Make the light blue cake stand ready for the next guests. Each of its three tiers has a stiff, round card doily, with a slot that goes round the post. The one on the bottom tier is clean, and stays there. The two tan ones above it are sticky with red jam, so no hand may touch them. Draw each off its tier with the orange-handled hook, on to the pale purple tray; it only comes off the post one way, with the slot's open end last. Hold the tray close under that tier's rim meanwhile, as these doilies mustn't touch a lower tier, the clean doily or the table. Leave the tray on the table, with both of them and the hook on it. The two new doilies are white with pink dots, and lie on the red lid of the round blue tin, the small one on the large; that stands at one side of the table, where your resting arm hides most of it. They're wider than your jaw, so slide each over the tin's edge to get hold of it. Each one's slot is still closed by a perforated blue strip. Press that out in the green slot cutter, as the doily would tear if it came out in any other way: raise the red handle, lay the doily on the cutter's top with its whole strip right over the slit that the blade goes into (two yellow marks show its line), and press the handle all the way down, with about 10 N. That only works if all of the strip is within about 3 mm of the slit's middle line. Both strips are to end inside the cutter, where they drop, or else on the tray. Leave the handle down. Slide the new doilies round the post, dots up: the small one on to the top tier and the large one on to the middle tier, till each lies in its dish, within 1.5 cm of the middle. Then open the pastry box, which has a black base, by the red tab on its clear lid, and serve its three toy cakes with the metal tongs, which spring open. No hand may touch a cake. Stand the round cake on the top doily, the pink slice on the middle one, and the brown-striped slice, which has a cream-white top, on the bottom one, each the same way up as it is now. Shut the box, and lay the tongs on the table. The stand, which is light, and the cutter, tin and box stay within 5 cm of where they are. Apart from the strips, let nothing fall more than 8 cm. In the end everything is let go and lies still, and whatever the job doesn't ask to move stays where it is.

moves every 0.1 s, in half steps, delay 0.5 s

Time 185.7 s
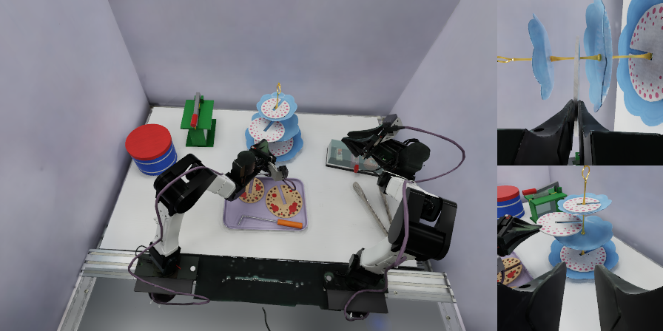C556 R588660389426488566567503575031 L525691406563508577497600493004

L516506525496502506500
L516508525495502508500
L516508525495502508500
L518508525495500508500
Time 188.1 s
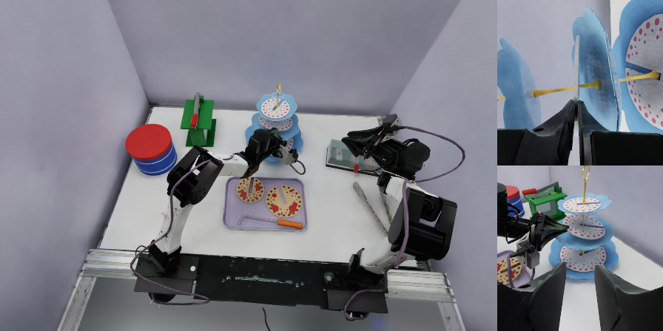C556 R588660389426488566567504575031 L536694423562523575487597481004

L502500500500500500515
L500500500500500500515
L500500500500500500511
hold
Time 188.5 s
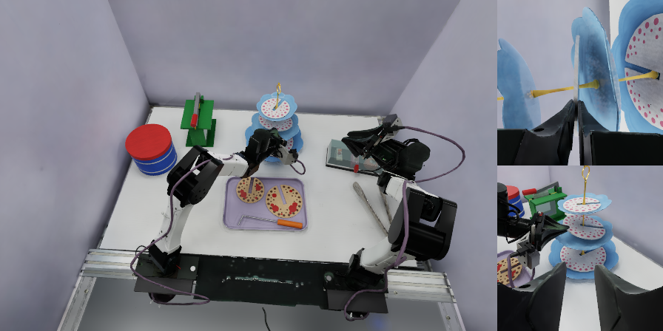C556 R588660389426488566567504575031 L536694423562523575487597481004

hold
hold
L498516496494500504500
L496528494487500511500
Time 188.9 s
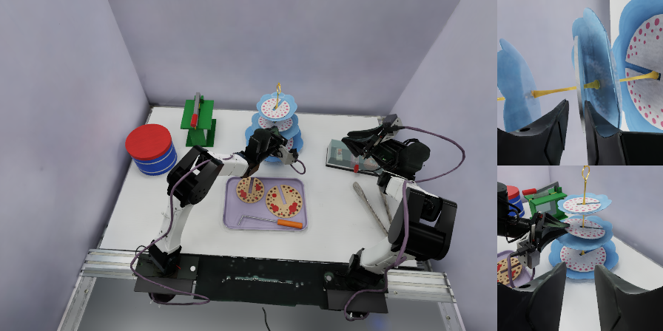C556 R588660389426488566567504575031 L536693423562523575487597481018

L493536492477500520500
L493536490470500524500
L493526490468500527500
L491522487468500527500
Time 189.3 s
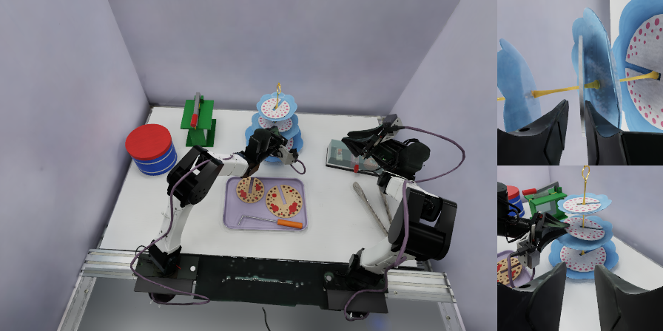C556 R588660389426488566567504575031 L536694423562523575487597481018

L489518485468500527500
L487514483468500527500
L489504485470500524500
L489500485474500522500
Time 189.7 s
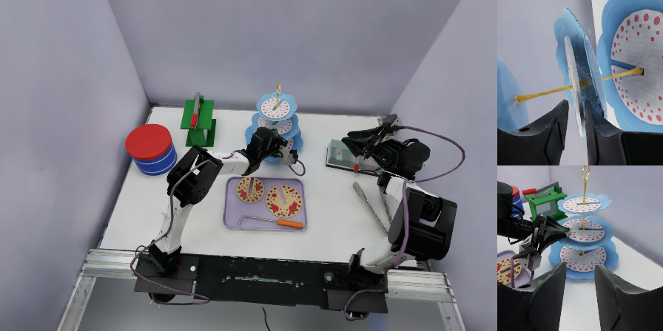C556 R588660389426488566567504575031 L536698423560534572480594472018

L486502481477500520500
L484512475479500518500
L482512471481500516500
L484504473485500511500
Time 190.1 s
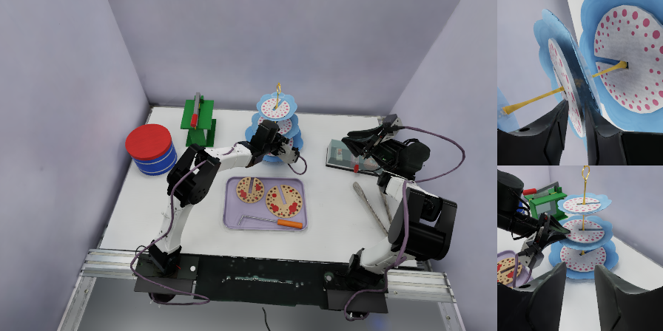C556 R588660389426488566567504575031 L536699423555550567470587460018

L486484471492502505500
L485466467500502500500
L485440461513504489500
L482420453523504480500
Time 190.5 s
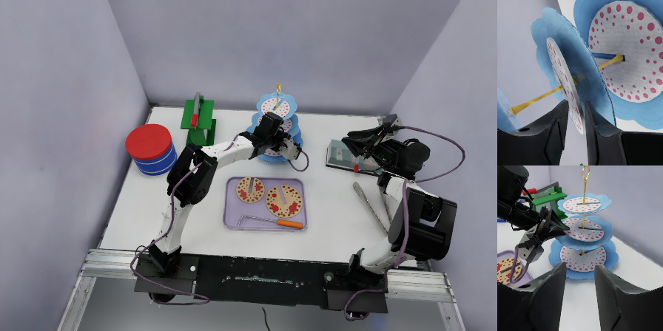C556 R588660389426488566567504575031 L535697422551559562464580453018

L478418444524510474500
L481420439522518472500
L477426436512530473500
L471428436502540476500
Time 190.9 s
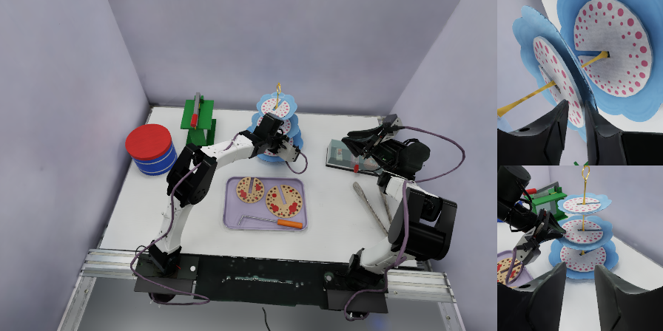C556 R588660389426488566567504575031 L533699420548565559461576449018

L461422439500546476500
L451420440498548476500
L448426428494552476500
L451434416490558479500
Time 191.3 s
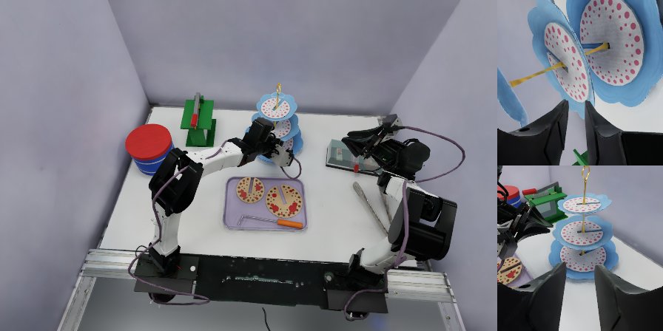C556 R588660389426488566567504575031 L528693411555557561465582454018

L447440410488560479500
L443442406486560479500
L438442419490552479500
L437436435492544481500
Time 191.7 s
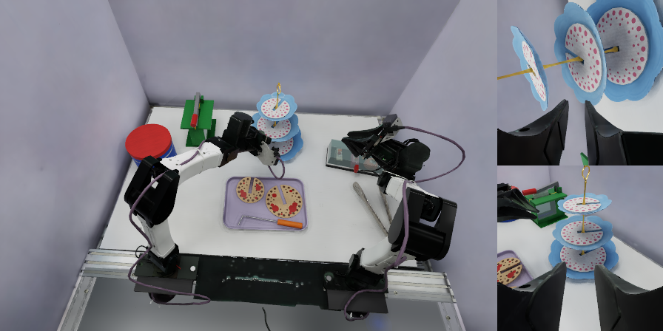C556 R588660389426488566567504575031 L520680406571548551470586459018

L452440452499532484500
L469442462503526488500
L491464461501520492500
L503480462500518494500
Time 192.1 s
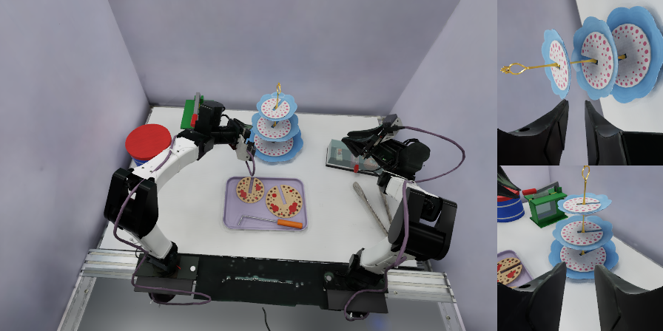C556 R588660389426488566567504575031 L509668400585540534473589462018

L507488467500514496500
L506490471502510498500
L508490473502508498500
L506490475502508498500
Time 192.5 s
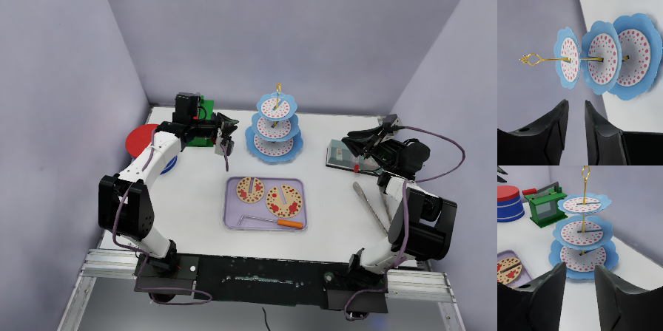C556 R588660389426488566567504575031 L499660398591534525476590464018

L504492480502506498500
L501498484
L501504492
L500510496
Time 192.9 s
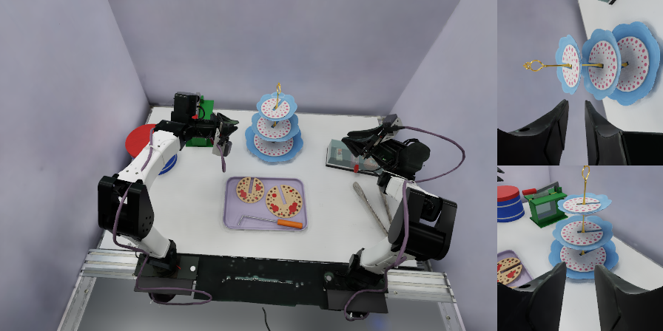C556 R588660389426488566567504575031 L499660397592533521476590464018

L500514498
L500514500
L500512500
L500508500
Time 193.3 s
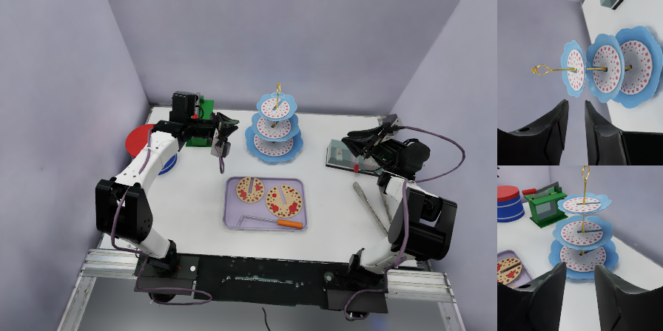C556 R588660389426488566567504575031 L499657394593531520477591467018

L500504502
hold
hold
hold
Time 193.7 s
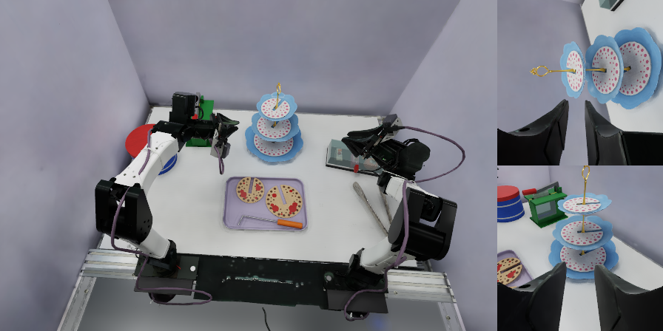C556 R588660389426488566567504575031 L499657394593531519477591466018

R504518504496506494540
R511536509489510489540
R517550507486518479540
R520554502486526469523
R524550500487530459518
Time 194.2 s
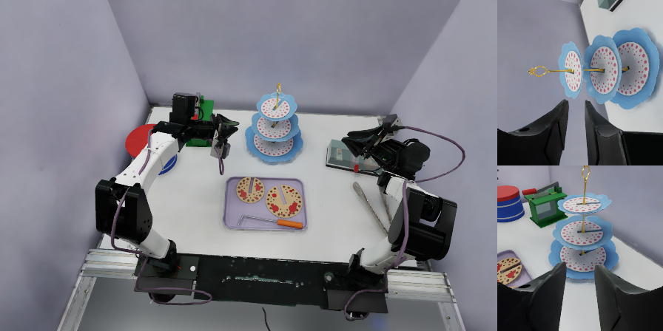C556 R588660389426488566567504575031 L499658394593531519476591466018

R526548500488532453507
R524548502488530451500
R524542504490530449500
R526538504490530449500
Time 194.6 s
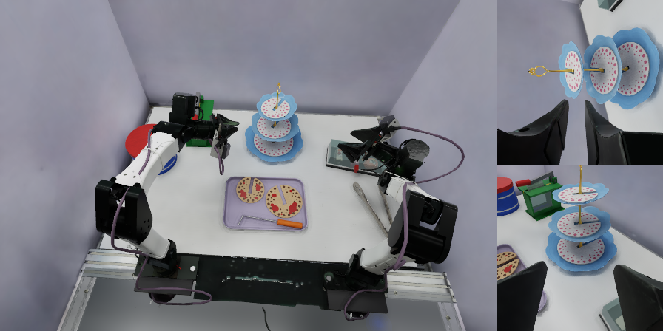C556 R590665390430496571571503570085 L499658394593531519476591466018

R526530502492532446500
R528522504494532446500
R530518504494532446500
R532516504496532448500
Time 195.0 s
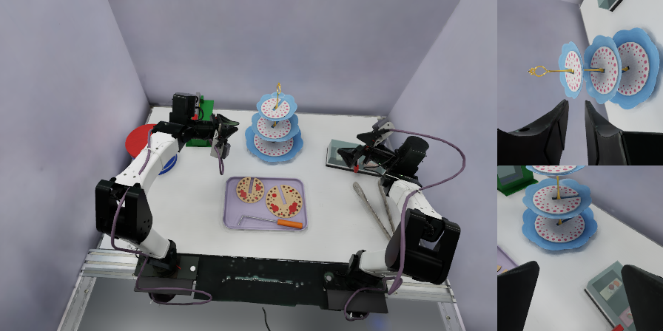C556 R593671389443513581581492558092 L499658394593531519476591466018

R534514503496532448500
R532512504496532448500
R532514502496532448500
R532516500494534450500
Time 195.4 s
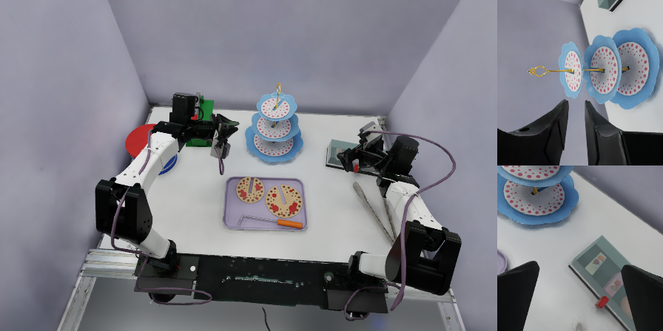C556 R594676389458528587585478548092 L499658394593531519476591466018

R532518498494534450500
R532522496494534450500
R532528496492534452500
R532538494490534453500
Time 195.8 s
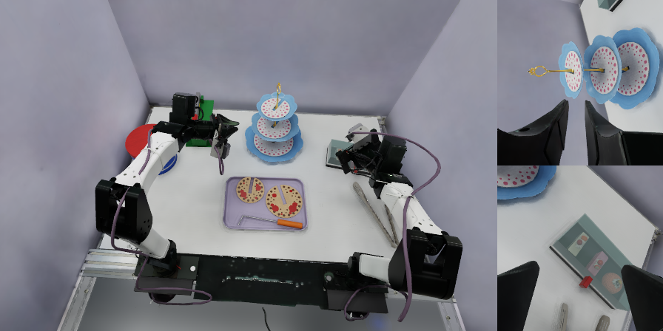C556 R597680389479539589584460538092 L499658394593531519476591466018

R530536496492536452500
R528530498494534452500
R526522500496534452500
R528518500498534454500
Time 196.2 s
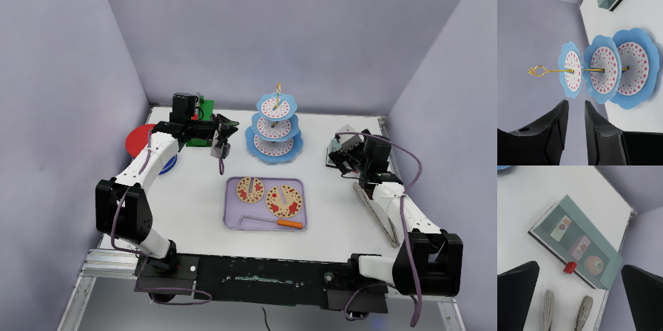C556 R598682389500544590577443528092 L499658394593531519476591466018

R526518498498534454500
R524518496498534454500
R522518494498534454500
R522518494498534454500
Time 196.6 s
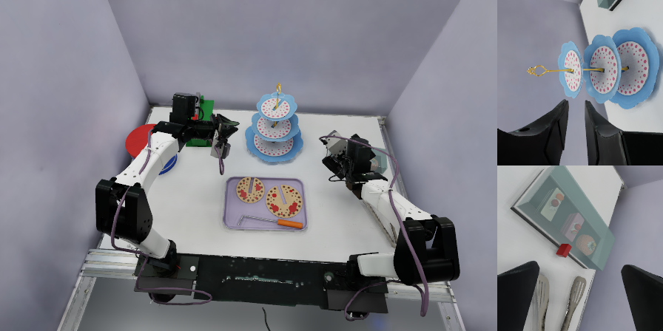C556 R600690388523549584567430523092 L499658394593531519476591466018

R520514496498534454500
R516510501501530456500
R511508507503528458500
R508506521507520467500
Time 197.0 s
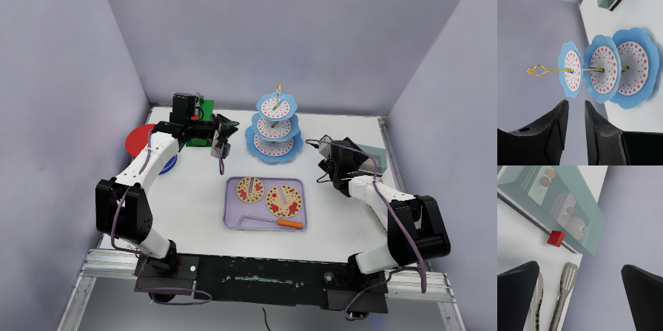C556 R602697389547546575551416519092 L499658394593532519476591466018

R506508530512514477500
R504498528513510485500
R504498524513506491500
R506496522512504495500
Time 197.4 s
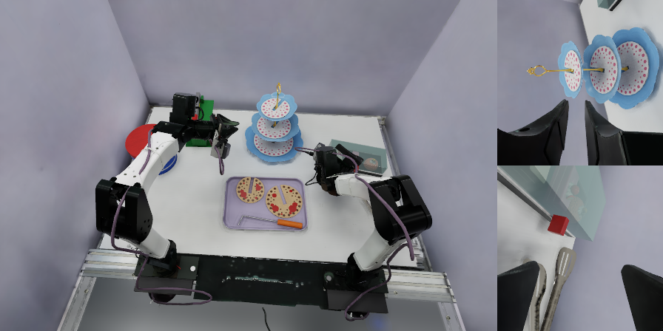C556 R605706387565540565535409521092 L499658394593532519476591466018

R508502519510504497500
R507506517506504498500
R509506515506502498500
R505500516506502500500
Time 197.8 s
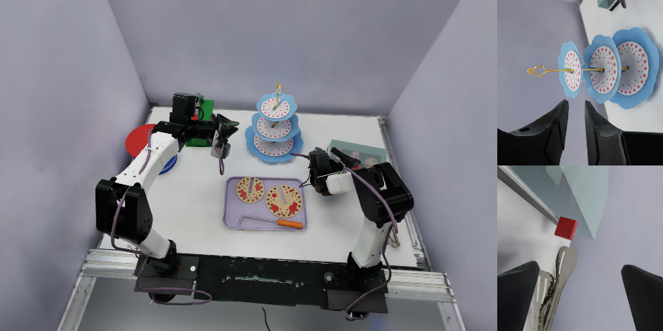C556 R606711389571534562527406521092 L499658394593532519476591466018

R505500516506502500500
R503504514
R505508514504500500500
R503504514
